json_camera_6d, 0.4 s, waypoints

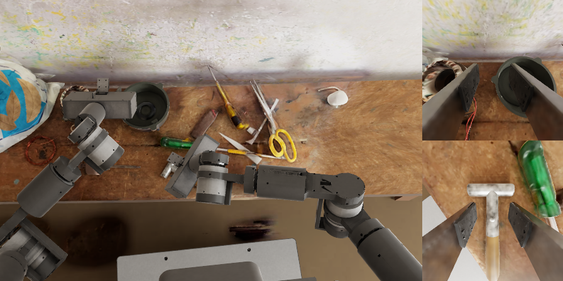R -83 81 1204, -30 14 94, 51 -81 28, 42. L -264 -126 1172, -1 -35 94, 100 0 1, 38. Camera 1195, 0 -33 -94
{"right": {"position": [-0.083, 0.081, 1.204], "rotation": [-0.807, -0.565, -0.173, 0.508, -0.813, 0.284], "gripper": 0.042}, "left": {"position": [-0.264, -0.126, 1.172], "rotation": [0.004, -0.936, -0.352, 1.000, -0.001, 0.015], "gripper": 0.038}}

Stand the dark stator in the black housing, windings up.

{"right": {"position": [-0.083, 0.072, 1.183], "rotation": [-0.807, -0.564, -0.175, 0.508, -0.814, 0.281], "gripper": 0.057}, "left": {"position": [-0.264, -0.126, 1.172], "rotation": [0.004, -0.936, -0.351, 1.000, -0.002, 0.015], "gripper": 0.038}}
